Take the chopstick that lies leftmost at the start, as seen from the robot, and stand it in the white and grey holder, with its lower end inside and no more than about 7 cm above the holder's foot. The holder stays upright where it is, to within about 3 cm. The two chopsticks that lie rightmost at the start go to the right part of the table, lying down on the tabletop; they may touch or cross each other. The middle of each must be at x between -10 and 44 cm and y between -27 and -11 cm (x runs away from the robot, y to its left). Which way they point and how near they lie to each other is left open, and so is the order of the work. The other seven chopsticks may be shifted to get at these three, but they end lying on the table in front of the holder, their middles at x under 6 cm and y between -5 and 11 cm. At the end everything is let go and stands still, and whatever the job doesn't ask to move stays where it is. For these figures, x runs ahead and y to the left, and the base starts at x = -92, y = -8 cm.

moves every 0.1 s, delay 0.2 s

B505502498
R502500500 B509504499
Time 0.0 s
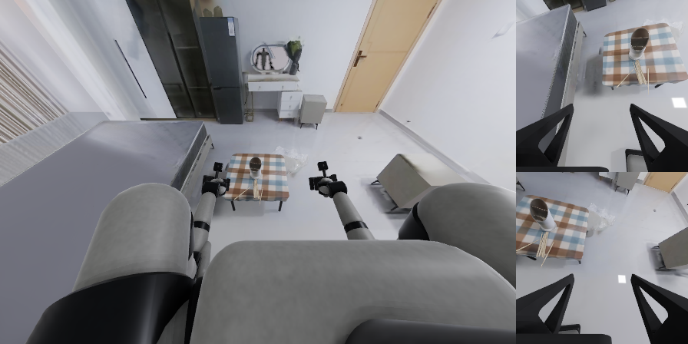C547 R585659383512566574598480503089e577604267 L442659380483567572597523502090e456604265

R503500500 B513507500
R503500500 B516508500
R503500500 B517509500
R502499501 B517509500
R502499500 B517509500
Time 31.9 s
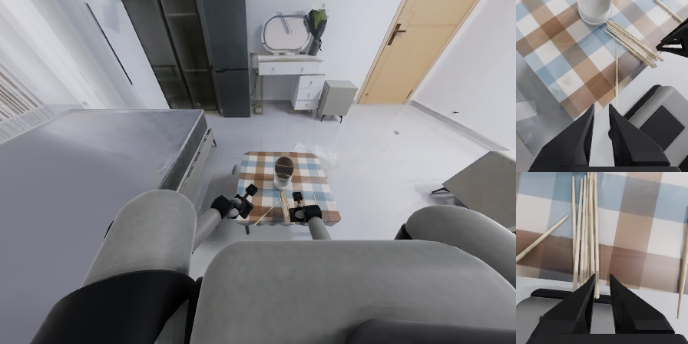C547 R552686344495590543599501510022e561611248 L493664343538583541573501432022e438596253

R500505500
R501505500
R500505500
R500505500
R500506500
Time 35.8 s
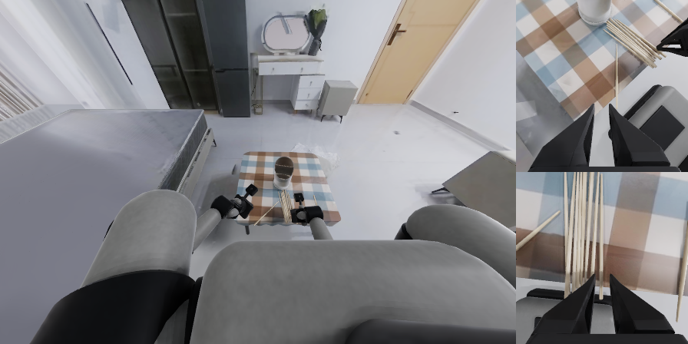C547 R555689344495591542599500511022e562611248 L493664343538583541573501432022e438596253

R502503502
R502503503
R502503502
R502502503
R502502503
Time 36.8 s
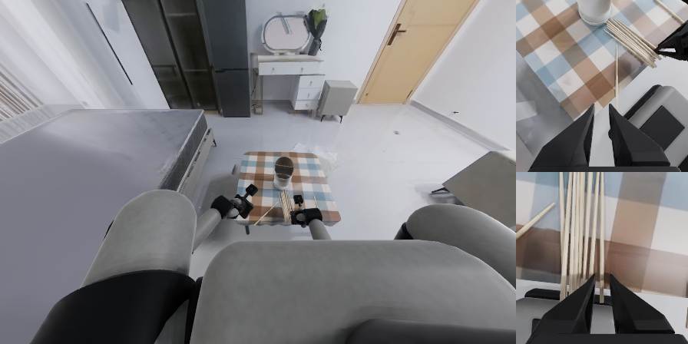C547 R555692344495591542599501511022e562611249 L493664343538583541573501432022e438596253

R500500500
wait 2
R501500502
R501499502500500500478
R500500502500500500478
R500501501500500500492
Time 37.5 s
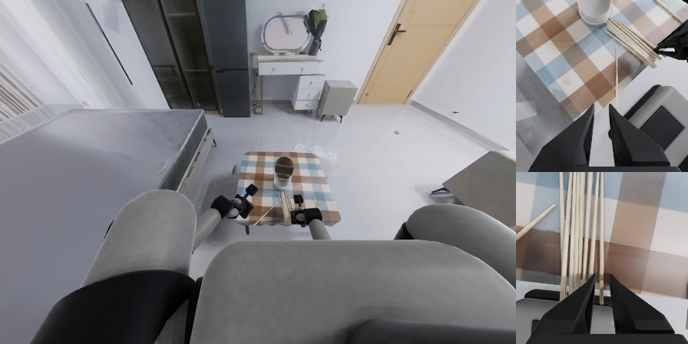C547 R555692344495590542599501511008e561611249 L493664343538583541573501432022e438596253

hold
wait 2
R501497499
R501492499
R501486500
R501486498
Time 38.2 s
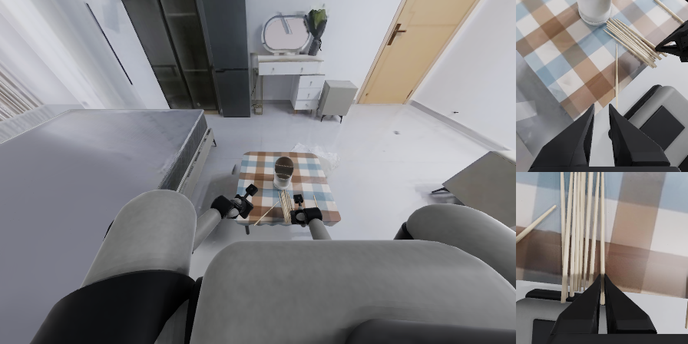C547 R555689345495590543599501510005e562611249 L493664343538583541573501432022e438596253

R500487495
R500487496
R500493497
R499499498
R499503497
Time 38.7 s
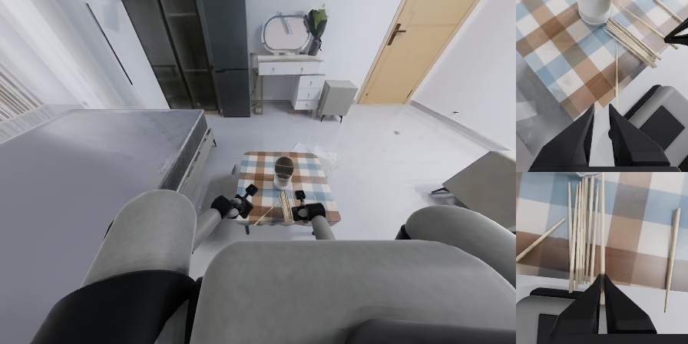C547 R555682345495590543599500510005e562611247 L493664343538583541573501432022e438596253

R499502497
R499502498
R500502498
hold
hold
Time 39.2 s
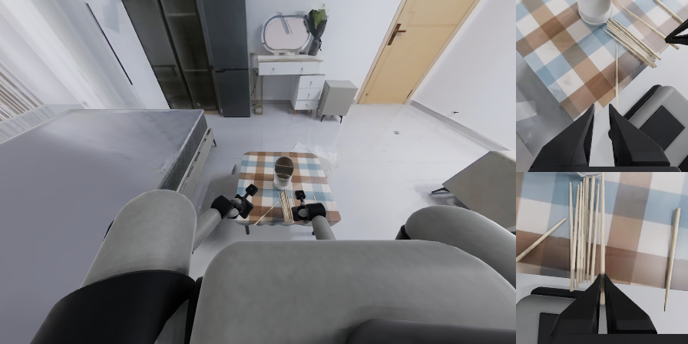C547 R555682344495590543599500510005e563611246 L493664343538583541573501432022e438596253

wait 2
R512500501
R524499502500502500496
R535499503500503499496
R535498504500502500496
R525497505
R527498505501501500496
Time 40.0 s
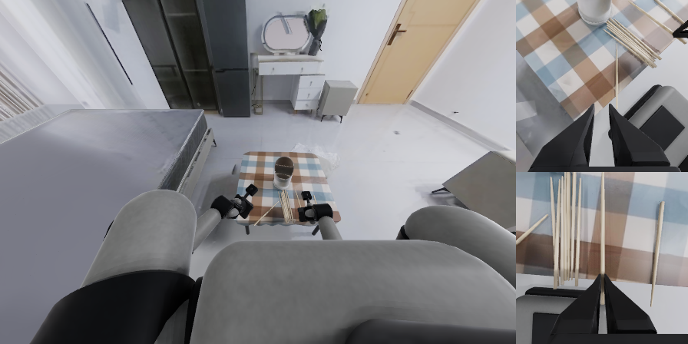C547 R566683343497591542600500507005e567611246 L493664343538583541573501432022e438596253

R530499504500501501496
R537500504500502500496
R537501506
R534505504500502500496
R532505505
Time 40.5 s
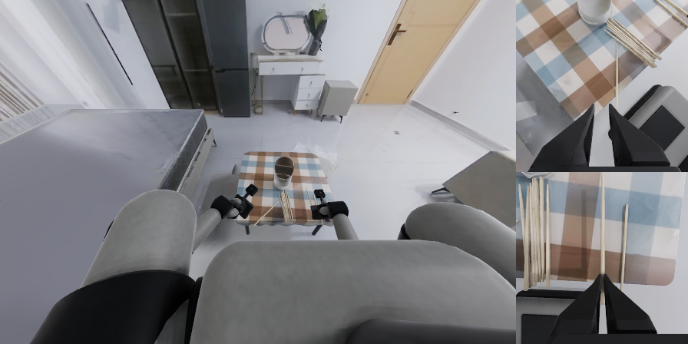C547 R582681345498591542600500505005e573610248 L493664343538583541573501432022e438596253

R526505506
R522506506501501501496
R522507504
R513505505
R508507504
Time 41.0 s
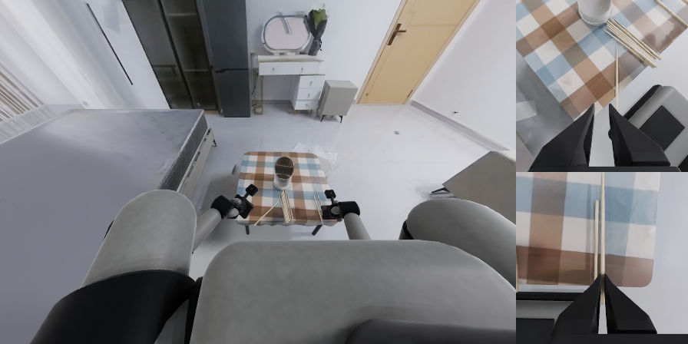C547 R595684346500591541600500502005e578608251 L493664343538583541573501432022e438596253

R506509504501501500496
R506510502
R504508503
R503505504
R502506504
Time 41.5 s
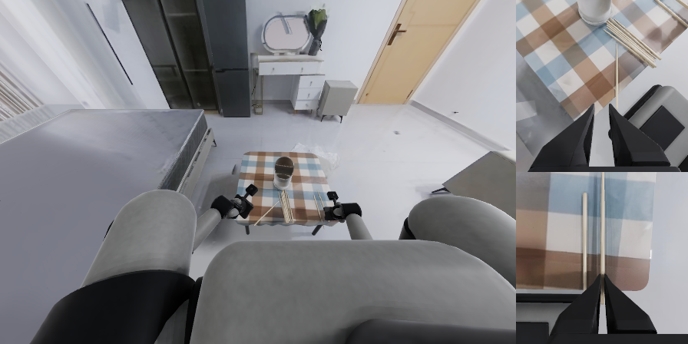C547 R598688346499591541600500501005e579607253 L493664343538583541573501432022e438596253

R502507504
R500507503
R501504503501500500519
R501502503501500500519
R501501503501500500514
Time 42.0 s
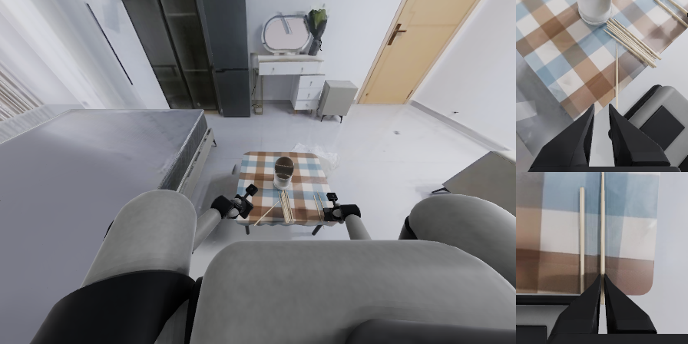C547 R598691346499591541600501501014e579607254 L493664343538583541573501432022e438596253

R501501503
R501501503
R501501502
hold
hold
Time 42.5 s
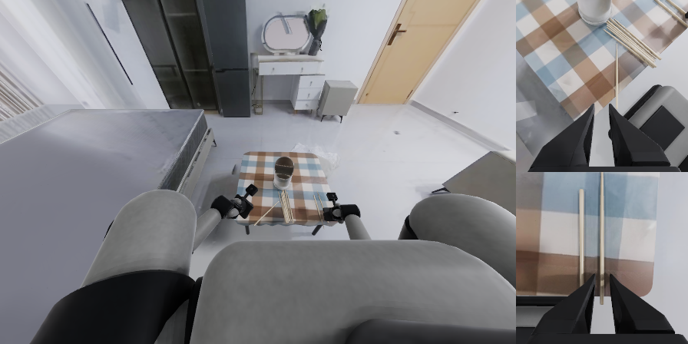C547 R598691347499591542600500501022e579607254 L493664343538583541573501432022e439596253

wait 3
R501488500 L509510500
R501475499 L519519500
R507467498 L526524501
R512471494 L526523503
R511478491 L521519504
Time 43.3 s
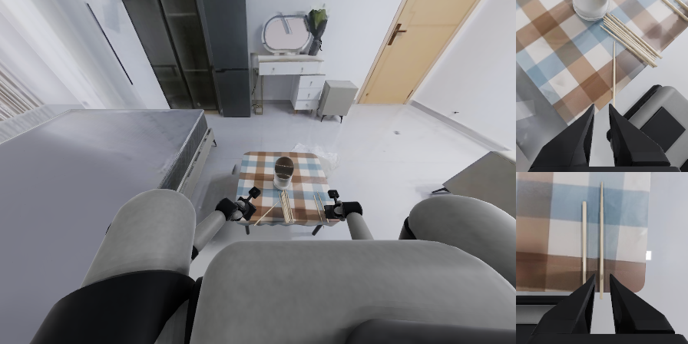C547 R601680349500590544600499501022e580607252 L500673342538584540573499432022e444598254

R508485491 L516515504502501499500
R507488493 L511514504
R508490494 L508514503
R506492494 L509510502
R502495495 L507507502
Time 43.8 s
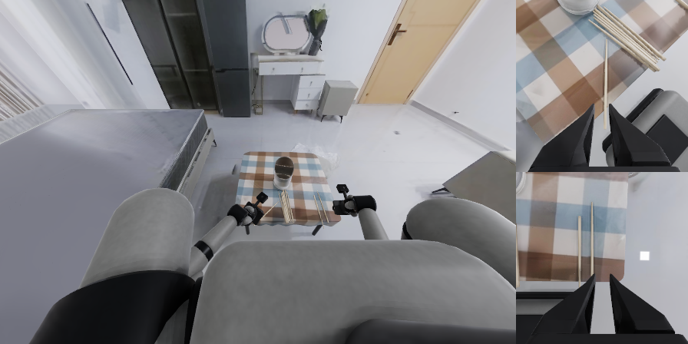C547 R606672347501590543600499501022e584606249 L507681343538583540573499432022e451602256

R500499496 L503507503
R498501496 L501507502
R498502496 L501507502
R498501497 L501507502
R499501498 L500507502
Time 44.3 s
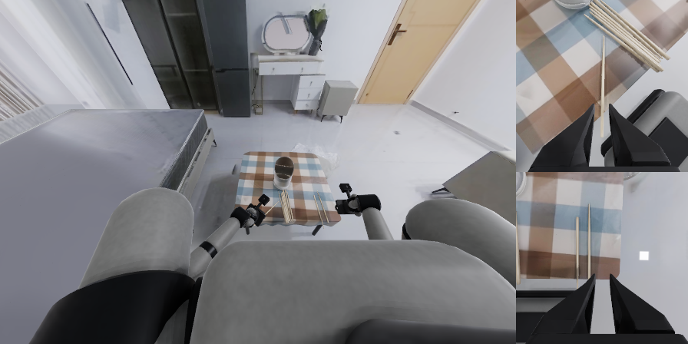C547 R607671346500590543600499501022e585606248 L508684343539583541573500432022e453603257

R498501498 L500504502
R499501498 L500501502
L500500503
L500500503
L500500503
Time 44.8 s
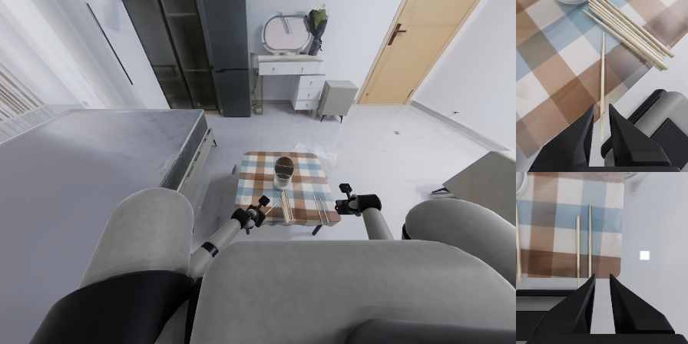C547 R606671345500591542600500501022e586606248 L508686343539583541573500432022e454603257

L499500503
hold
hold
hold
hold
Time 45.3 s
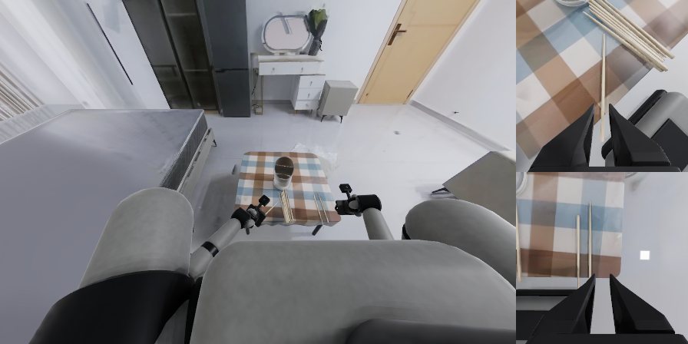C547 R606671345500591542600500501022e586606248 L508685343539583541573500431022e454603257

L501504500
L501507499
L501508498
L502508498
L502509498
L501509498
L500506499
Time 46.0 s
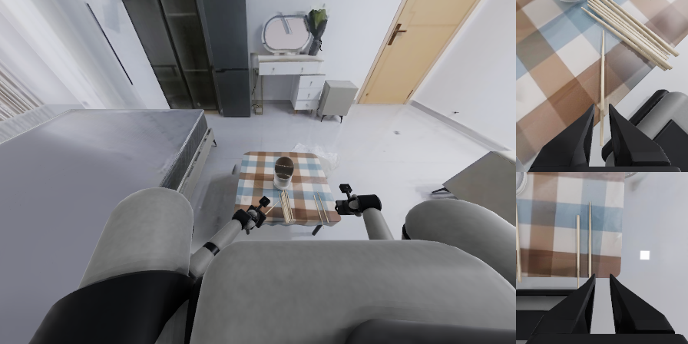C547 R606671345500591542600500501022e586606248 L509689343539583541572500431022e456604258

L499504499
L499503500
L498504500
L499504500
L499503500
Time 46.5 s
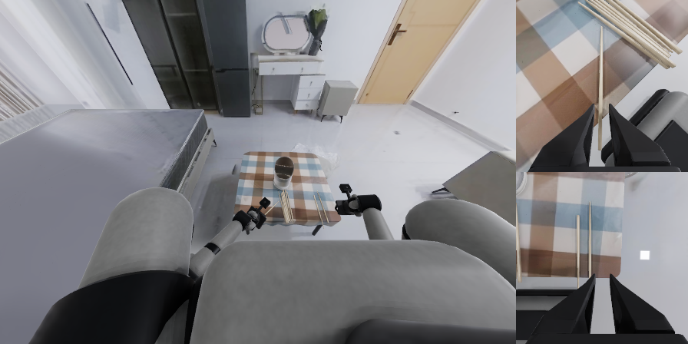C547 R606671345500591542600500501022e586606248 L509690343539583541572500431022e456604258

L499503501
L498503500
L498503500
L498503501
L498504500
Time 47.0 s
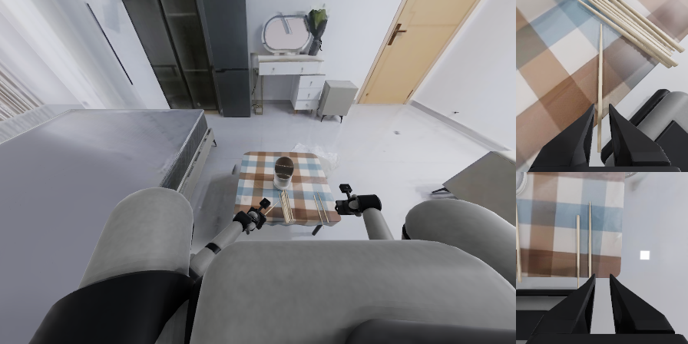C547 R606671345500591542600500501022e586606248 L509691343539583541572500431022e457604258

L499503501
L499504500
L500500500
L500500500
hold
